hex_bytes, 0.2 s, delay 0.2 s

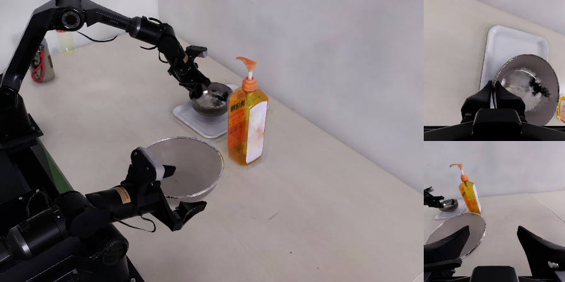R -52 596 589, 75 32 58, 58 12 -81, 102. L -41 708 1120, 38 90 20, 72 -16 -67, 9. Camera 763, 0 63 78, 100 -1 0

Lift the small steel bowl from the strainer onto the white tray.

80080080080080080000080C7FC7F9800800800FFF
